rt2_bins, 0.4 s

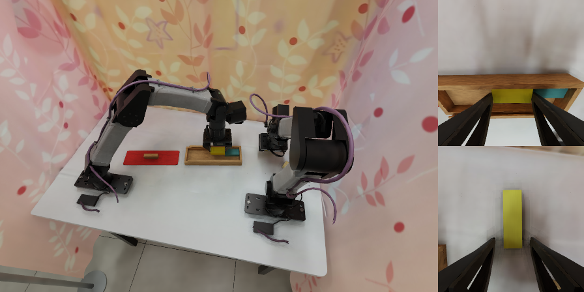R 262 -291 23, 41 4 -91, 11 -99 0, 53. L 206 -81 38, -1 -1 -100, 14 -99 1, 58. Camera -277 -162 707, 60 9 -80, 15 -99 0

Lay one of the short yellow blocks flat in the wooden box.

0 128 128 128 128 128 128 110 129 128 128 127 129 126 121
